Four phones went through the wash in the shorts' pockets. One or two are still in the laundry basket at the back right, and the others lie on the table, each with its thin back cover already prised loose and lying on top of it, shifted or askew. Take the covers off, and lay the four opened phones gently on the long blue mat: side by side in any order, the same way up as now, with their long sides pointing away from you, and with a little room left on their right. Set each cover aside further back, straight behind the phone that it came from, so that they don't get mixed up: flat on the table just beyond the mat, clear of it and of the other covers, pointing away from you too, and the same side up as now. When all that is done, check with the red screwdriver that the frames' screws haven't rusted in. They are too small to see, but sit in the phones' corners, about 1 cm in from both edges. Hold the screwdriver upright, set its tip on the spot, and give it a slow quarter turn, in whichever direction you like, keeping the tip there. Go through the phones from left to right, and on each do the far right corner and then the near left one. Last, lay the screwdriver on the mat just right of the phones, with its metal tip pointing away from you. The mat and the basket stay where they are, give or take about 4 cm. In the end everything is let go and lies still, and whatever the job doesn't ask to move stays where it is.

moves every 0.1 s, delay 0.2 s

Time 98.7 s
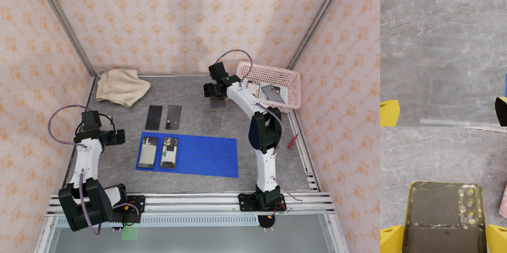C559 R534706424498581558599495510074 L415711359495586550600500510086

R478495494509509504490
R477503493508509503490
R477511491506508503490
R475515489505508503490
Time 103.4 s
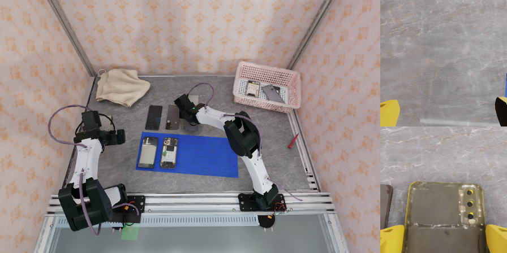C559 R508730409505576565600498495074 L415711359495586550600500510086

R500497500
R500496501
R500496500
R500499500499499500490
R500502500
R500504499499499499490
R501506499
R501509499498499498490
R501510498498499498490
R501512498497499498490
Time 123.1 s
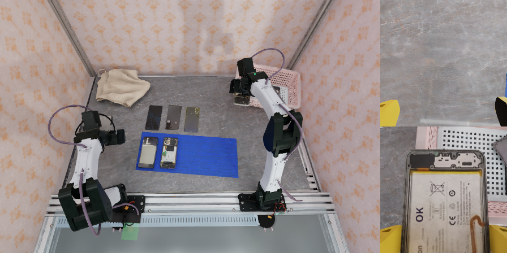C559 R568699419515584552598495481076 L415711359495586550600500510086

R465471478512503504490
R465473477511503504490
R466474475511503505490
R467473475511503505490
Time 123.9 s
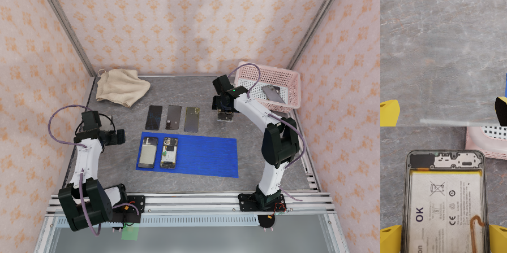C559 R547706399513586549599494485076 L415711359495586550600500510086

R469479474510503507490
R469480474510503507490
R469481474510503507490
R470483472510503507490
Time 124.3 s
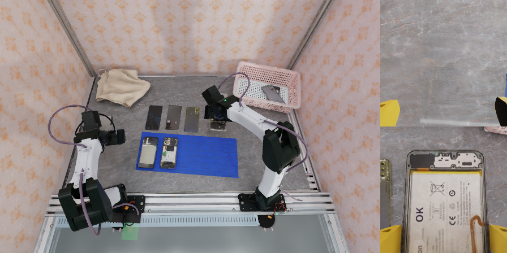C559 R537709389511586549599494488076 L415711359495586550600500510086

R470484472509503508490
R470484473509503508490
R470485474509503508490
R471488474508503508490
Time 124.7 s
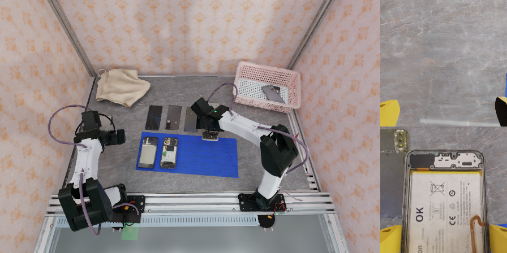C559 R528713377509587549599495491076 L415711359495586550600500510086

R472491474507502508490
R473494474507502507490
R473497474506502506490
R472501473506502506490
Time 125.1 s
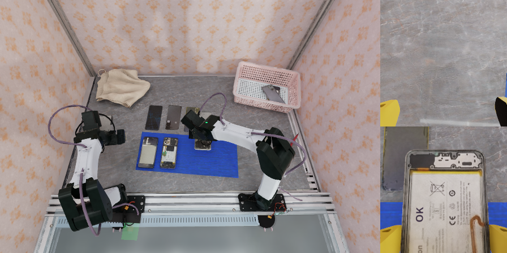C559 R520717367506587549600497493076 L415711359495586550600500510086

R473505474505502505490
R482503483504503504490
R486507487505503504490
R488507490505504504490
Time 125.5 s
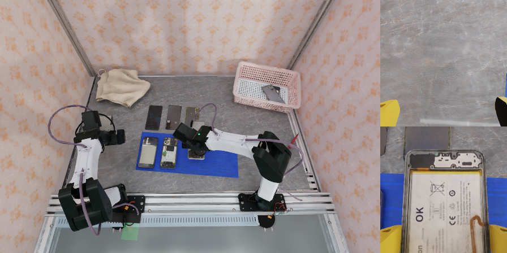C559 R512721358502587550600499497076 L415711359495586550600500510086

R486508489506503504490
R485507489506502504490
R487503492506503504490
R489500495506503504490
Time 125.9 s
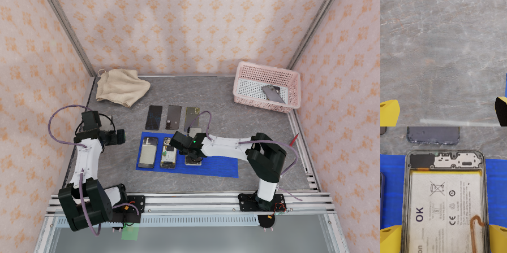C559 R509726353502587550600500497076 L415711359495586550600500510086

R490498497505503504490
R492498498505503503490
R494499498505503502490
R494500498505503502490
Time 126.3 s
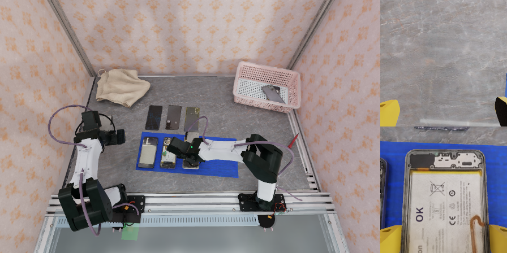C559 R507728351500586551600502496076 L415711359495586550600500510086

R495501497505502502490
R495498498505502502490
R496495500505502502490
R496493501505502502490
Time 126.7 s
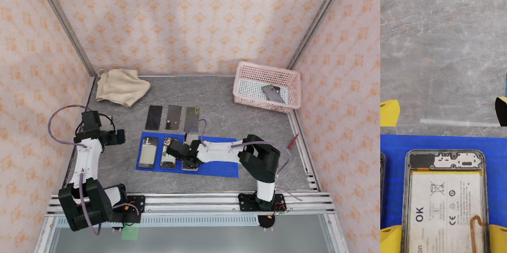C559 R506731350500586551600502496076 L415711359495586550600500510086

R496492501505502502490
R497492501505502502490
R497492501504502502490
R498492500504502501490
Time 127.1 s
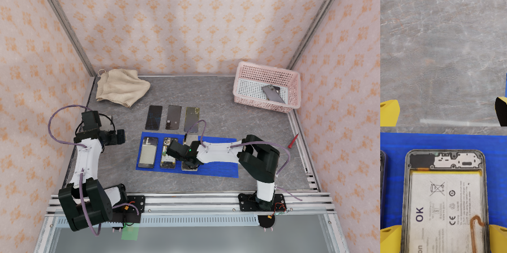C559 R506731350500586552600502496076 L415711359495586550600500510086

R497492500504502501490
R497492500504502501490
R497492500504502501490
R497492500504502501490
R497492500504502502490
R498492501504502501490
R499493502503502501490
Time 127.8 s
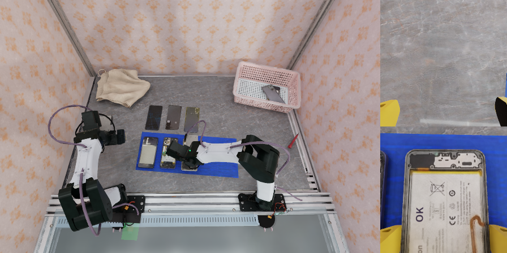C559 R506731350500585553600503495076 L415711359495586550600500510086

R499494502
R499494501
R499494501
R498494501
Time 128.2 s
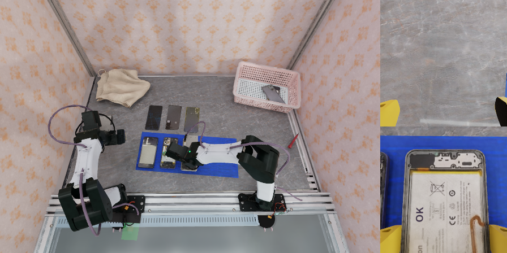C559 R506731350500584554600503494076 L415711359495586550600500510086

R498494501
R498494501
R498494501
R498494501
R498494501
R498495501
R498495501
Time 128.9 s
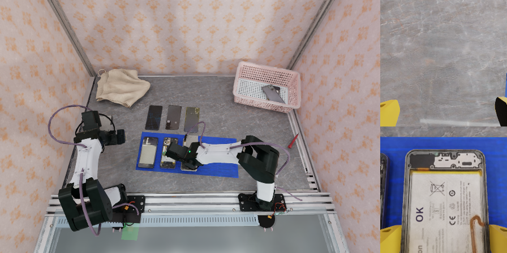C559 R506731350501584554600503494076 L415711359495586550600500510086

R498496501
R499496501
R499496501
R499500500
R500502500499499499490
R500504500
R502507499499500498490
R502510499498500497490
R503511499498499496490
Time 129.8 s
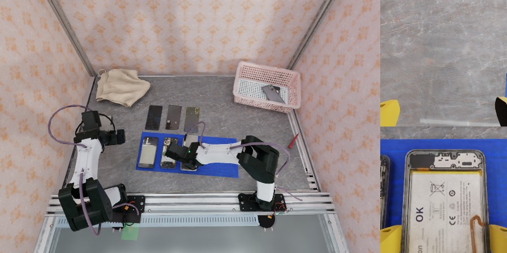C559 R505730350501584555600503494076 L415711359495586550600500510086

R503510499498499497490
R502509499499500497490
R502509499498499497490
R503511499498499496490
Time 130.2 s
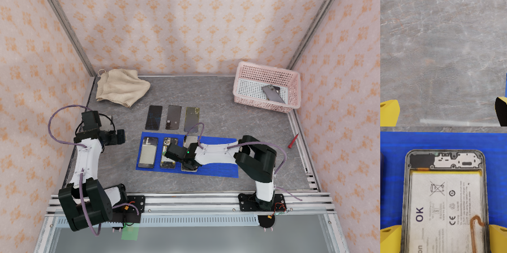C559 R506733350503584554600501494076 L415711359495586550600500510086

R503510499498499497490
R500500500500500500490
hold
hold
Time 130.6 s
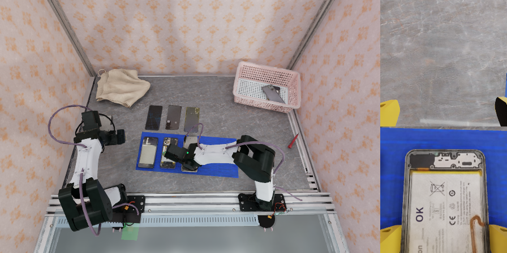C559 R506734350504584554600499494076 L415711359495586550600500510086

hold
R500500500500500500514
R500500500500500500511
R500500500500500500509
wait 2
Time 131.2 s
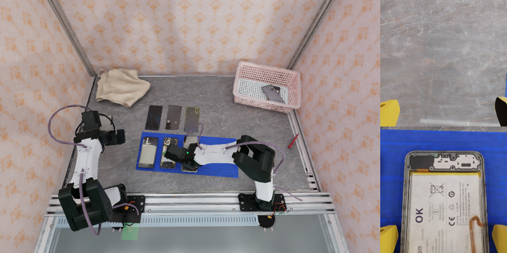C559 R506734350504583555600499494087 L415711359495586550600500510086

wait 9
R496489500500500503500
R493476502502500507500
R496457509503499507500
R502440514503498507500
R517435526503497504500
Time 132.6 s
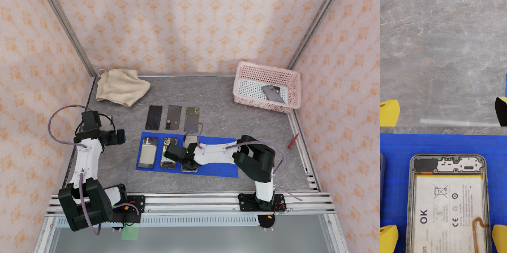C559 R505731351502583556600502494087 L415711359495586550600500510086

R534442535502496500500
R547464536500496494500
R547481531498494492500
R542491525497492492500
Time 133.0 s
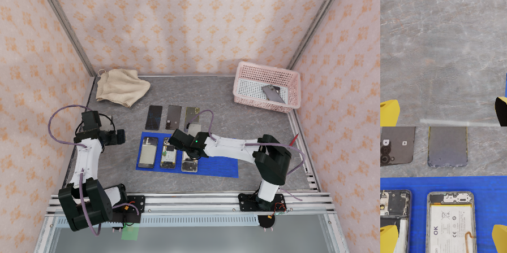C559 R510713361497580559599510492087 L415711359495586550600500510086

R539494524497491493500
R538493526498491495500
R535490528500492497500
R532486529502492498504
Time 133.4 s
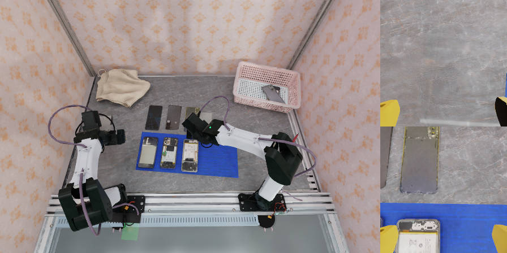C559 R522711371501582557600502495087 L415711359495586550600500510086

R529483530503491499500
R527480531504491500500
R527478533505491501500
R526475535506491502500
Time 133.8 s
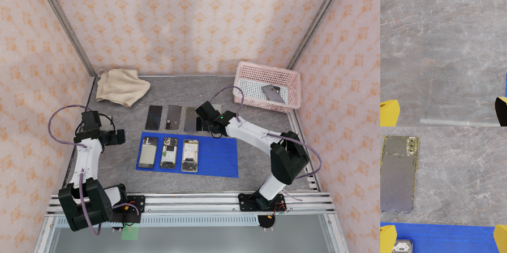C559 R532709379502583556600499497089 L415711359495586550600500510086

R524472536507491502500
R524473538507491502500
R525478538506491501500
R526485537505491501500
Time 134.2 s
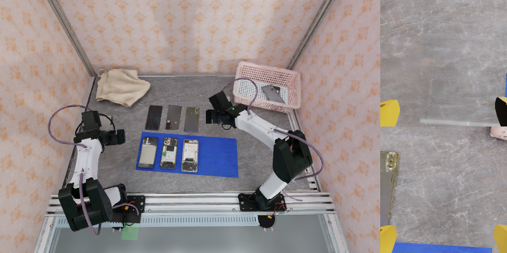C559 R543707388502583556600498500089 L415711359495586550600500510086

R527488536504490500500
R527491536504490500500
R527491537504490500500
R528490537506490500500
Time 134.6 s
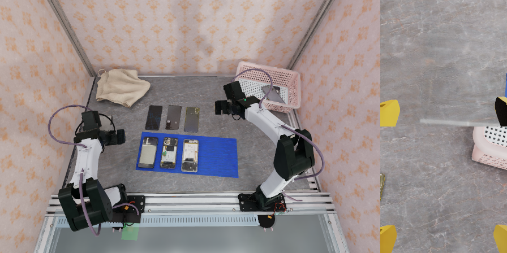C559 R554702399500582558600498503089 L415711359495586550600500510086

R529489537506490500500
R529489536507490500500
R530489537507490500500
R531490537507489500500
